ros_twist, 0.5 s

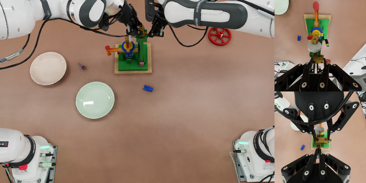R 486 -50 238, -4 37 -93, 100 1 -3, 12. L 499 5 263, 4 -51 -86, 100 3 2, 44. Camera -66 13 1039, 33 1 -94, -2 -100 -2

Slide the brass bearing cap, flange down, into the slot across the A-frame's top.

right_twist: {linear: {x: 0.001, y: 0.004, z: 0.000}, angular: {x: 0.01, y: -0.01, z: 0.00}}
right_gripper: {position: 0.000}
left_twist: {linear: {x: 0.000, y: 0.000, z: 0.000}, angular: {x: 0.00, y: 0.00, z: 0.00}}
left_gripper: {position: 0.004}
